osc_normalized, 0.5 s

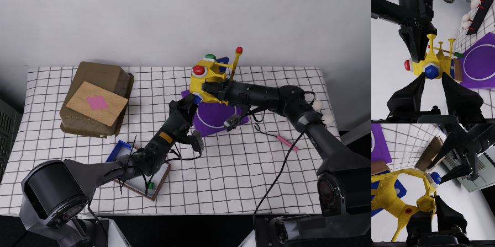R 378 -72 265, 40 87 -28, -60 48 63, 5. L 353 -32 220, 83 -56 -5, -20 -22 -95, 36. Camera 0 3 850, 41 -2 -91, -1 -100 1

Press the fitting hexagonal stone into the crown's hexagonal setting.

[-0.079, 0.052, -0.142, -0.309, -0.216, 0.259, 1.00, -0.202, 0.180, 0.121, -0.111, 0.474, -0.082, 0.27]
